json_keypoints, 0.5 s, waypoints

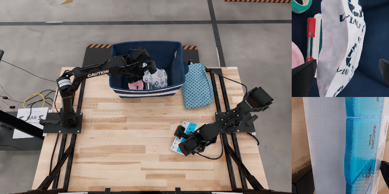R -102 -197 28, 14 29 -95, 47 82 32, 72. L 233 6 173, 29 -52 -80, 10 -82 56, 74. Camera -303 13 1024, 42 0 -91, 0 -100 -1
{"right": {"points": [-118.7, -231.0, 141.4, -123.5, -234.8, 12.9, -80.0, -158.9, 42.2]}, "left": {"points": [198.6, 68.0, 269.5, 238.1, -32.5, 199.3, 228.8, 44.2, 146.6]}}

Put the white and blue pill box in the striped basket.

{"right": {"points": [-114.9, -227.0, 147.2, -114.4, -222.1, 22.4, -82.3, -165.3, 43.7]}, "left": {"points": [198.6, 67.9, 269.5, 238.1, -32.9, 199.5, 228.7, 44.6, 146.3]}}
